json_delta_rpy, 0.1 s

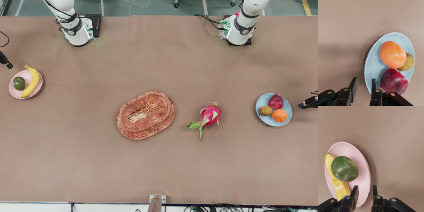R 258 -883 80, 41 36 -84, -64 -55 -54, 25. L 512 783 79, 1 -54 -84, 0 -84 54, 24. Camera 868 28 1050, -34 -2 -94, -1 100 -2

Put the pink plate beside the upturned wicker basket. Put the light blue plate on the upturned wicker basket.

{"right": {"position": {"x": 1.8, "y": 1.6, "z": -5.2}}, "left": {"position": {"x": 0.0, "y": -1.5, "z": -2.9}}}
